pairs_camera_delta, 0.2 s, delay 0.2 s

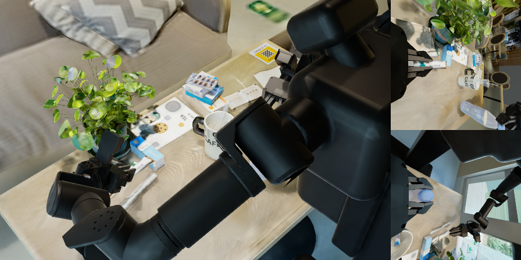R 185 -17 1310, -46 87 -15, -84 -38 38, 33. L -182 113 1358, 41 -5 91, 83 44 -34, 14. Camera 1164, 0 -70 -71

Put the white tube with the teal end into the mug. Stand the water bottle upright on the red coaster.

R: position x=+8 y=-47 z=+39 rotation rx=+0.3 ry=+4.5 rz=+5.4 grip=-13 | L: position x=+28 y=-43 z=-11 rotation rx=-3.1 ry=+0.3 rz=+11.2 grip=-14
